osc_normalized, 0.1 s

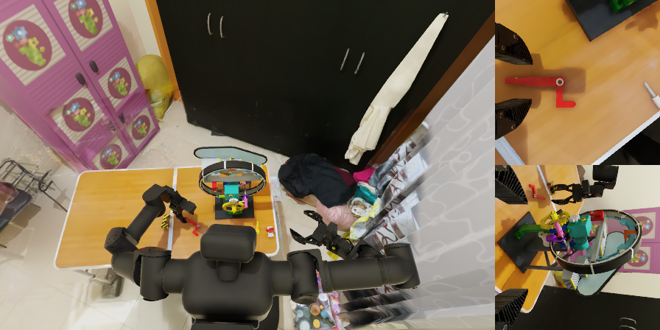R 301 -275 328, 61 75 -26, 77 -64 0, 105. L 394 270 84, -13 -22 -97, -87 50 0, 46. Camera -142 -42 1521, 52 -1 -85, 2 -100 2

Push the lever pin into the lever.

[0.000, 0.000, 0.000, 0.000, 0.000, 0.000, -0.99, 0.000, 0.000, 0.000, 0.000, 0.000, 0.000, 0.13]
